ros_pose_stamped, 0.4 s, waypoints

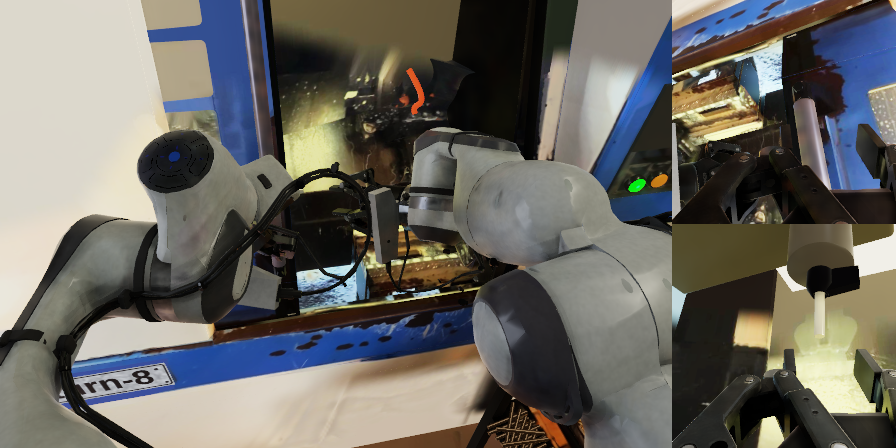R 602 206 286, 31 88 -35, 37 23 90, 47. L 343 269 398, 47 1 -88, -3 100 -1, 50. Camera -122 53 966, 69 15 -71, 21 -98 0
right_pose: {position: {x: 0.6020, y: 0.2063, z: 0.2858}, orientation: {x: 0.249, y: 0.784, z: 0.568, w: 0.015}}
right_gripper: {position: 0.0467}
left_pose: {position: {x: 0.3430, y: 0.2694, z: 0.3979}, orientation: {x: -0.014, y: 0.970, z: 0.000, w: 0.241}}
left_gripper: {position: 0.0500}

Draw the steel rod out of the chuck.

right_pose: {position: {x: 0.6186, y: 0.2348, z: 0.2821}, orientation: {x: 0.250, y: 0.767, z: 0.591, w: 0.014}}
right_gripper: {position: 0.0461}
left_pose: {position: {x: 0.3421, y: 0.2689, z: 0.3982}, orientation: {x: -0.013, y: 0.970, z: 0.002, w: 0.242}}
left_gripper: {position: 0.0494}
